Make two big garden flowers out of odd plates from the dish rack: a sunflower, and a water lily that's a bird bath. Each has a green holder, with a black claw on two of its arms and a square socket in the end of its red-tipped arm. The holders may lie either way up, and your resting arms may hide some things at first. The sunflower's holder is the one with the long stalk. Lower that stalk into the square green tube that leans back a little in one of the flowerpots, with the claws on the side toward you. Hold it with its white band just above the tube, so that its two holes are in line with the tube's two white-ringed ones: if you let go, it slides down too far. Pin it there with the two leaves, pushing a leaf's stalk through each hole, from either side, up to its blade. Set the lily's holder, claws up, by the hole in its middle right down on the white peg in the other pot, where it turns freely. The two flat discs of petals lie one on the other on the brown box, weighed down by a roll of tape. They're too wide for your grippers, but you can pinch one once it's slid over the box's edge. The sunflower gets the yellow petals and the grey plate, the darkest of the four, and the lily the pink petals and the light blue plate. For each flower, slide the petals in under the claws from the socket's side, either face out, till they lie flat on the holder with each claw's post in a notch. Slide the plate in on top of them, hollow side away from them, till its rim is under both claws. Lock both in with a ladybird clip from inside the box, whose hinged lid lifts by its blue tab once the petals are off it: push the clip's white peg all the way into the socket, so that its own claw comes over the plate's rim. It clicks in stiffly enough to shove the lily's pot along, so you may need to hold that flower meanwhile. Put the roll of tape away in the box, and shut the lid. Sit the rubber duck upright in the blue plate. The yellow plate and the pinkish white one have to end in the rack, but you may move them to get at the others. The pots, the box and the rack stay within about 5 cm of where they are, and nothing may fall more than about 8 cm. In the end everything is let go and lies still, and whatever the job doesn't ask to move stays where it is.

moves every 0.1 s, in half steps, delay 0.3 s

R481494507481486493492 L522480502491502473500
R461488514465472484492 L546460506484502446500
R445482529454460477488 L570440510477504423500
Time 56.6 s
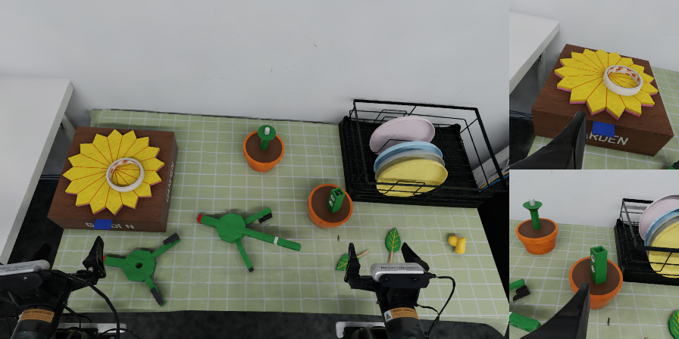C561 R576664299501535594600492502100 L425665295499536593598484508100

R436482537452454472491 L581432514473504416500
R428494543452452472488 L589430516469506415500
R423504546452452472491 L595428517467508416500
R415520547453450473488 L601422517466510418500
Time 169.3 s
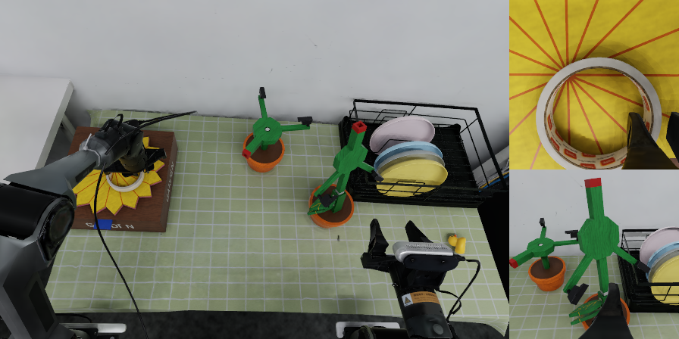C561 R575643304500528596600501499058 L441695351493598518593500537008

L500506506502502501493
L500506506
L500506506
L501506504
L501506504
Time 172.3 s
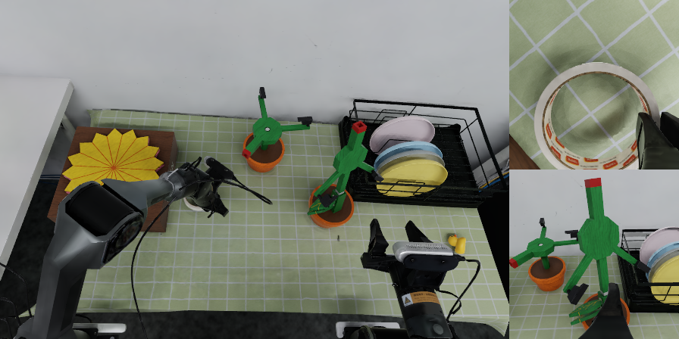C561 R575643304500528596600501499058 L486719339510598515578501438008

L508500494
L508500494
L508500494
L508500494
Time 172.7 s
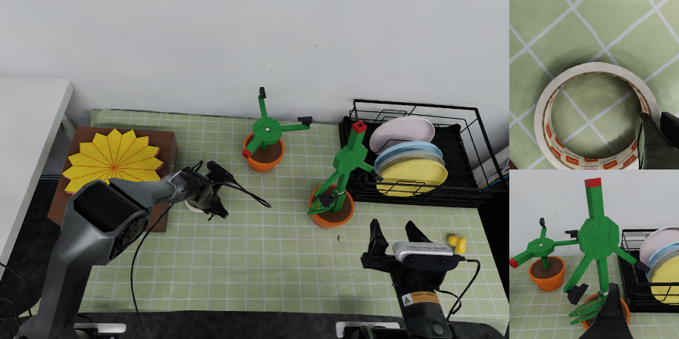C561 R575643304500528596600501499058 L486721339511598516578502438008

L506500493
L506500493
L504500493
L504500493
L501500498500500500514
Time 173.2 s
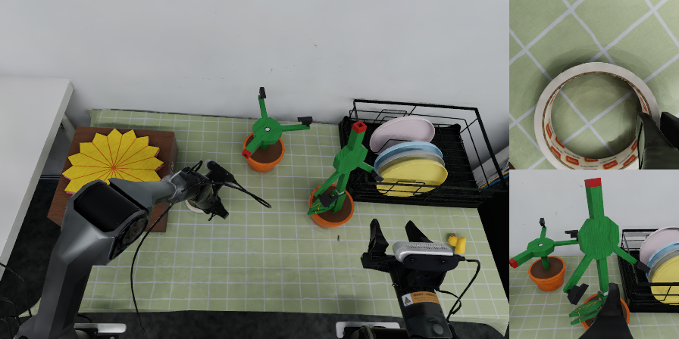C561 R575643304500528596600501499058 L486721339511598516578501437008

L498500501500500500507
L498500499500500500518
L496496499499500502512
L488446492499500502507
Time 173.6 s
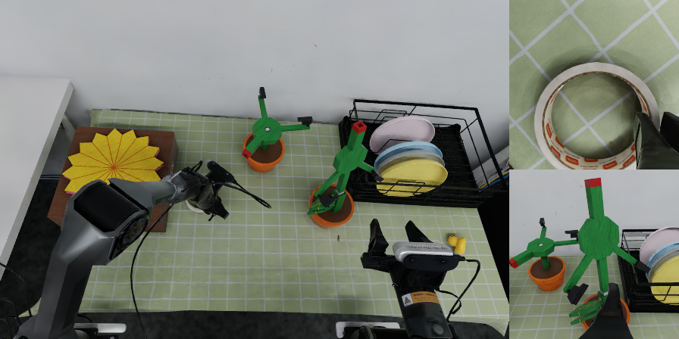C561 R575643304500528596600501499058 L487722339511598516578501437016

L478398488
L458372503498494501500
L440372523497488503500
L412386543497482503495
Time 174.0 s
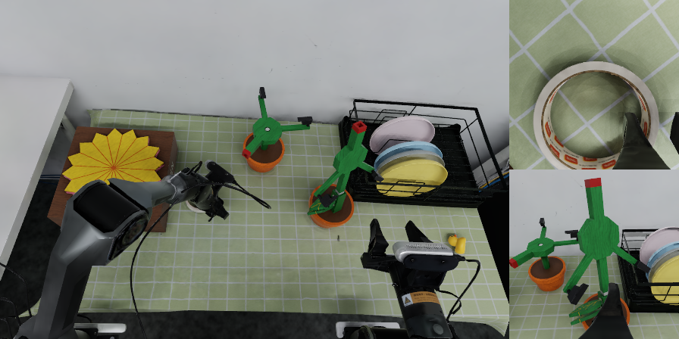C561 R575643304500528596600501499058 L486717338512598517578501437028

L400392556497478503495
L374404561497474503495
L353416562497470503500
L356440550497472503494
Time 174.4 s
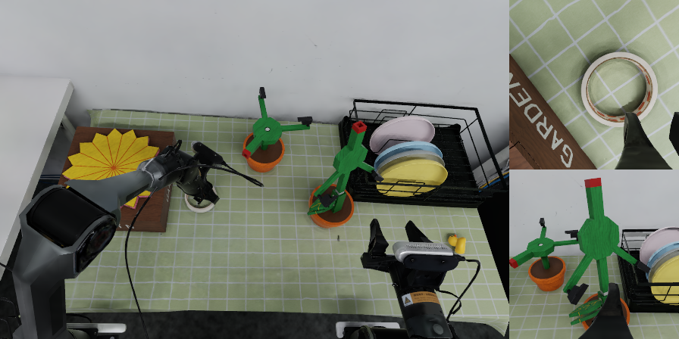C561 R575643304500528596600501499058 L476699344510598516583501444024

L372456538495476503495
L381470528496478501494
L380476522496478501500
L369486517496476501495
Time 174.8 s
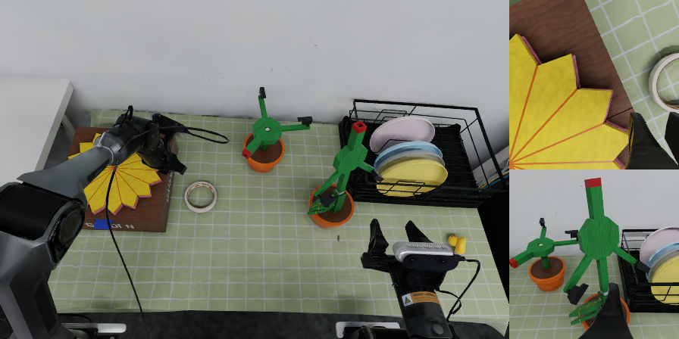C561 R575643304500528596600501499058 L453691354505599516591502459018

L358492513496474501500
L353496506496474501500
L351498499496472501500
L350498489494472498495
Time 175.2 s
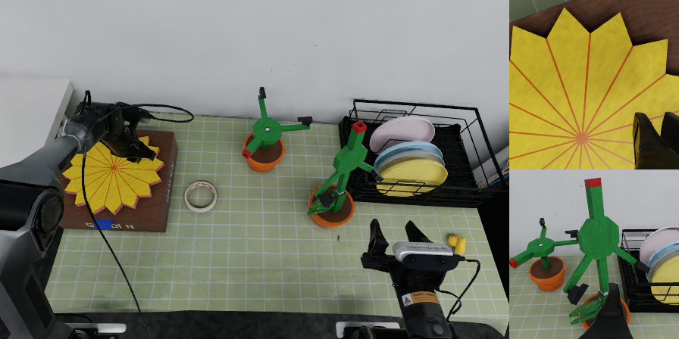C561 R575643304500528596600501499058 L433689358503599516596502471011

L351496483494472498495
L362496475494476498493
L375496471496478499500
L412494474496484499500
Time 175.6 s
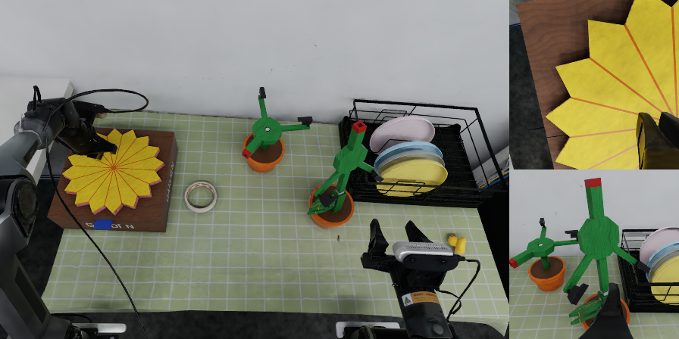C561 R575643304500528596600501499058 L408691358501599515599501487004

L441490480497490497500
L470488488499494498500
L489488493
L496488493
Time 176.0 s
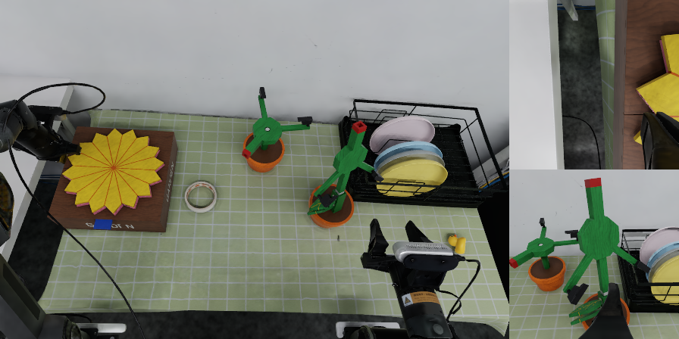C561 R575643304500528596600501499058 L390692355499599514600501498000

L498488493
L498488493
L500488494
L499488496
L499490498
L498490499
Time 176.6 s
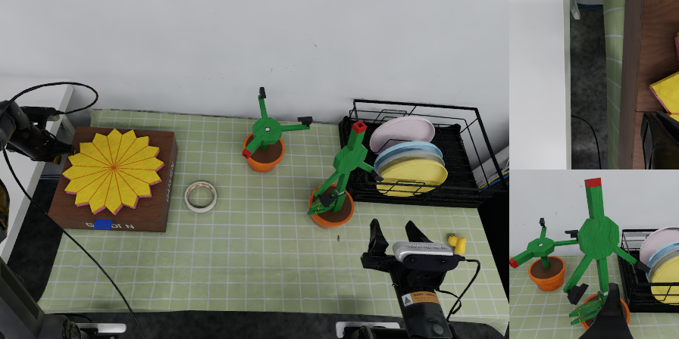C561 R575643304500528596600501499058 L390692354500599514600500499000

L498492501
L498494501
hold
hold
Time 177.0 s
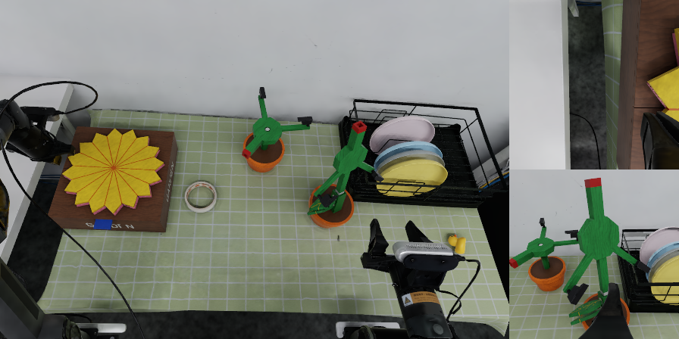C561 R575643304500528596600501499058 L390691354500599513600500498000

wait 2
L500512500
L500524500
L502536499
L502546499
L509544498
L517538498
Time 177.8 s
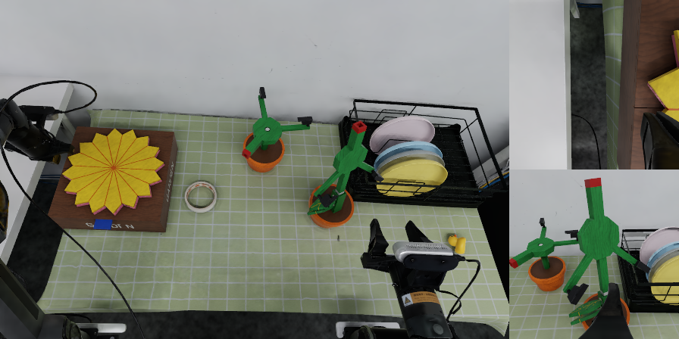C561 R575643304500528596600501499058 L389691354500599514600500499000

L525528499
L533522499
L539518500
L539512500
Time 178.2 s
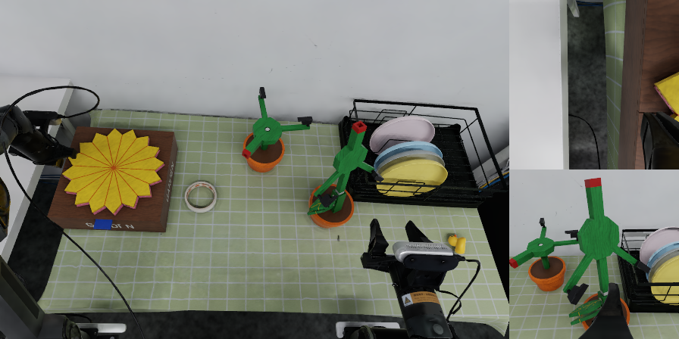C561 R575643304500528596600501499058 L390696354500599514600500499000

L527508501
L514506502
L506506502
L504506499
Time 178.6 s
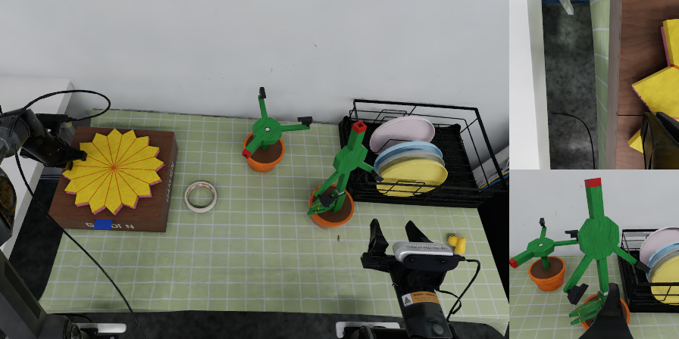C561 R575643304500528596600501499058 L396697354501599513600499498000

L504506499
L504506499
L502506501
hold
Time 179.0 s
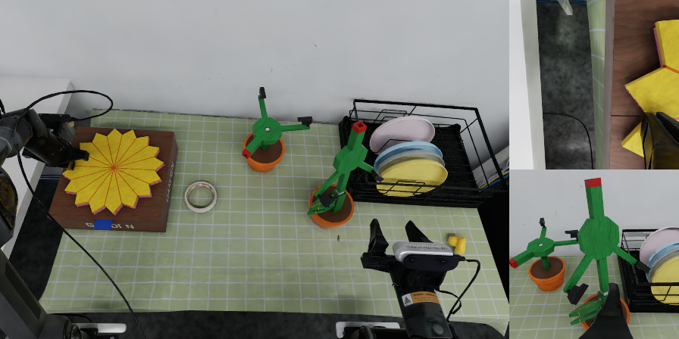C561 R575643304500528596600501499058 L396697354501599513600499499000

hold
hold
hold
L490490499
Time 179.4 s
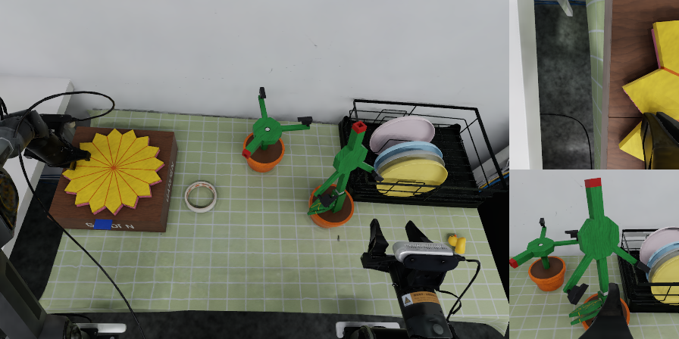C561 R575643304500528596600501499058 L397697354501599513600500499000

L479478501
L463482500498500499500
L450486501
L459504499
L476522498
L499522496
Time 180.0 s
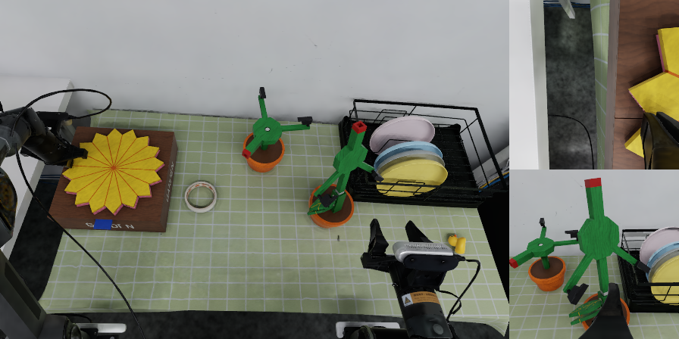C561 R575643304500528596600501499058 L393695355500599515600500500000

L513514499
L520508501
L529506501
L531502500
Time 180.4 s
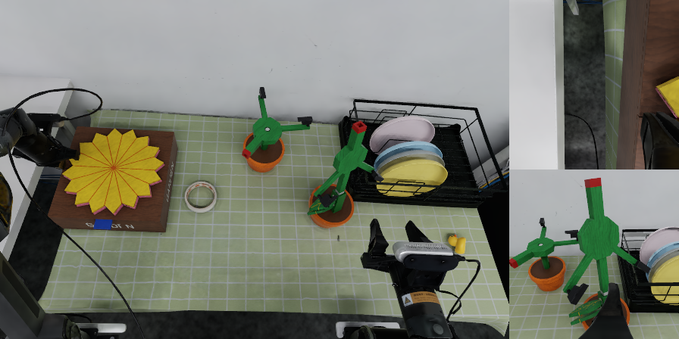C561 R575643304500528596600501499058 L390698354500599513600500500000

L531498500
L520496501
L510498501
hold
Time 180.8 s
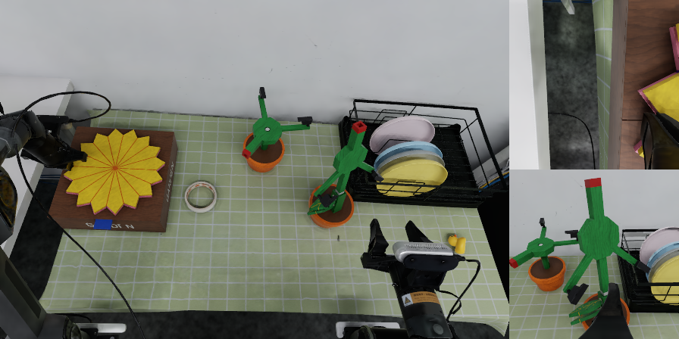C561 R575643304500528596600501499058 L395699354501599512600500499000

hold
hold
L500496500
hold
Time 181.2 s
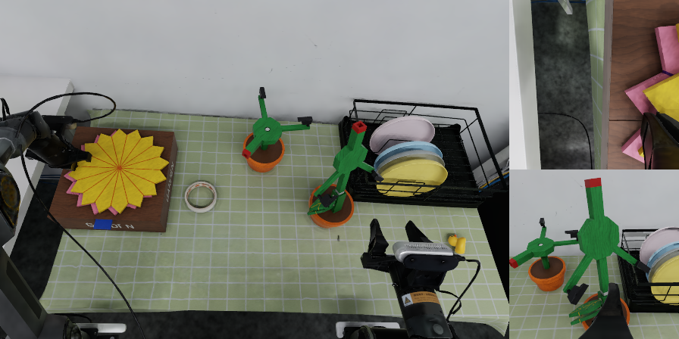C561 R575643304500528596600501499058 L397699354501599512600500499000

hold
hold
hold
hold
L509502498
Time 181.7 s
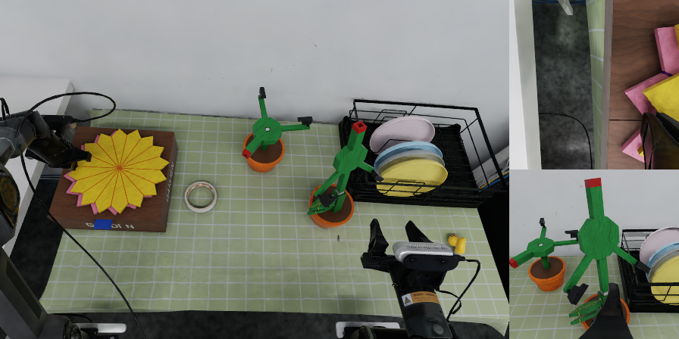C561 R575643304500528596600501499058 L397699354501599513600500499000

L519502497
L536504497
L548502500
L553502502
L555502502
L551502503
L545502502
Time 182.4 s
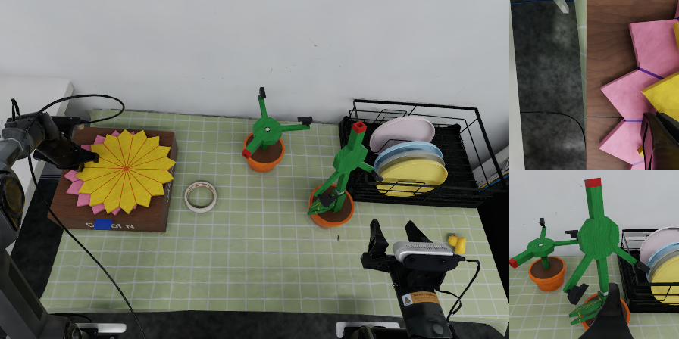C561 R575643304500528596600501499058 L404699353501599512600499499000

L532502503
L520502501
L510502503
L503500503
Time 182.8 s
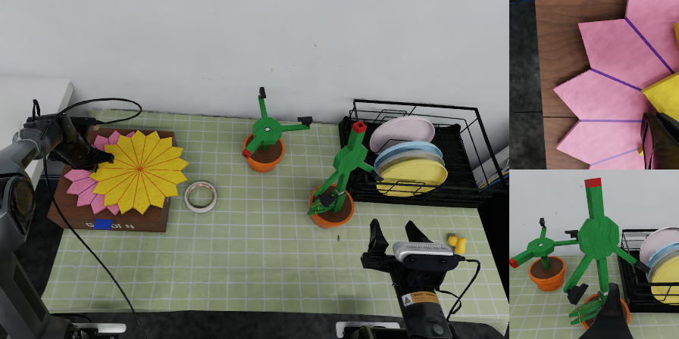C561 R575643304500528596600501499058 L412699353501599512600499499000

hold
hold
L498478501
L494454498498500499500
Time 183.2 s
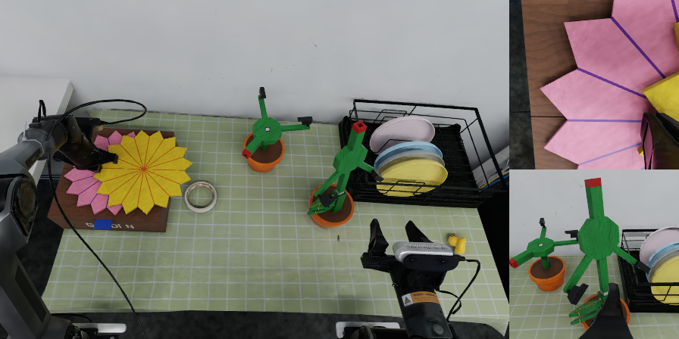C561 R575643304500528596600501499058 L413699353501599512600500500000

L516442488494510507514
L539440479490520514507
L576448465488536530507
L601454455487546540500
L607456448491550547511
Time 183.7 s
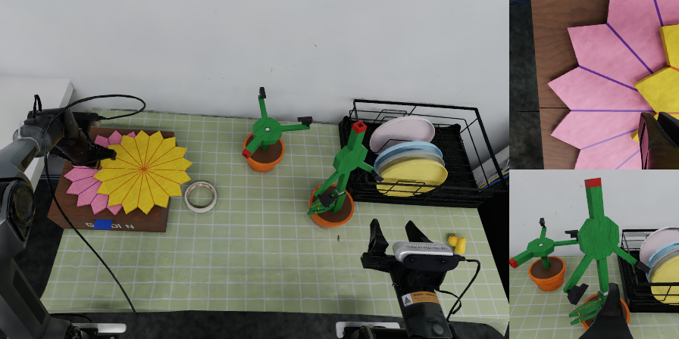C561 R575643304500528596600501499058 L415691352498599511600503495008

L601454442495550550508
L585450446503548551511
L577444452511546551508
L567448460518540548511
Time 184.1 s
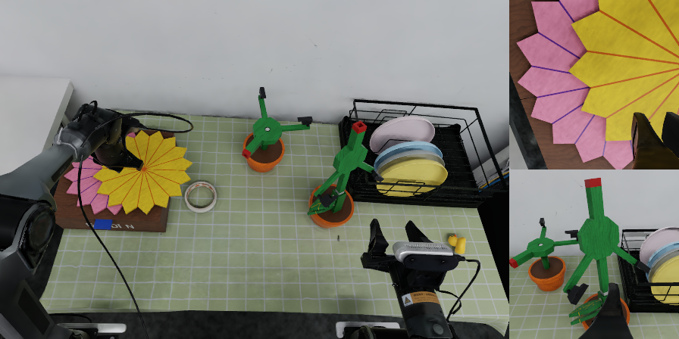C561 R575643304500528596600501499058 L434683345478597511591525466018

L561454467521538545508
L562468469530536543510
L568478471534538542507
L570516471538540537509
